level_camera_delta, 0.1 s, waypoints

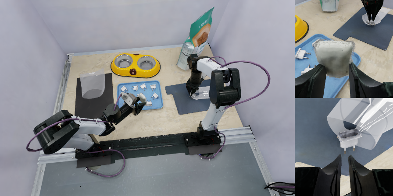R 263 833 501, 16 99 -1, 77 -13 -62, 12. L -43 748 401, 73 2 68, 68 0 -73, 34. Camera 889, -2 87 49, 100 2 0

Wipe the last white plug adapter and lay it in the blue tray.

R499496499499500502499 L500500499500499500466
